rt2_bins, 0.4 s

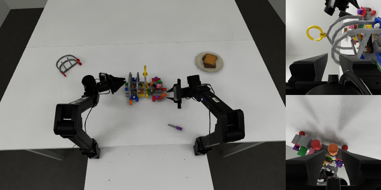R 307 -139 43, 26 74 -61, -94 6 -33, 33. L 346 117 153, 28 -96 0, -2 -1 -100, 26. Camera -170 9 908, 49 0 -87, -3 -100 -2

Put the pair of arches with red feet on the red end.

0 128 128 128 127 129 128 158 128 128 128 128 128 128 179
